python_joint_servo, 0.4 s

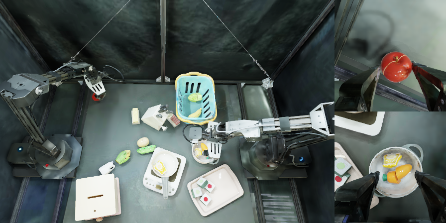R joints -8 -17 48 2 42 -3, 30 -190 100, 2 28 -96, 100 -8 -1, 60. L joints 68 14 25 -1 53 30, 324 336 37, -2 1 -100, -80 -60 1, 52. Camera -254 -9 1002, 45 -2 -89, 0 -100 2
right.servo_j([-0.135, -0.305, 0.845, 0.030, 0.735, -0.054])
right.gripper.move(0.060)
left.servo_j([1.181, 0.236, 0.438, -0.015, 0.921, 0.522])
left.gripper.move(0.052)

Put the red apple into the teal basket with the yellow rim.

left.servo_j([1.038, 0.162, 0.209, -0.016, 1.212, 0.507])
left.gripper.move(0.011)
